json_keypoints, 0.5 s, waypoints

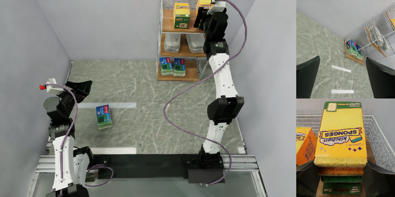R 597 -286 473, 100 -5 8, -5 -100 1, 66. L 295 296 311, 99 -15 -2, -8 -67 73, 85. Camera -170 0 974, 51 -1 -86, 0 -100 1
{"right": {"points": [477.2, -279.9, 463.3, 599.0, -243.3, 472.6, 594.3, -329.4, 473.4]}, "left": {"points": [176.0, 312.9, 314.1, 290.4, 260.2, 349.8, 299.0, 330.8, 273.1]}}

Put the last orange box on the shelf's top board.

{"right": {"points": [501.2, -281.2, 449.2, 622.6, -232.7, 456.3, 619.2, -337.3, 456.5]}, "left": {"points": [175.9, 312.7, 314.1, 290.4, 260.1, 349.8, 298.9, 330.7, 273.1]}}
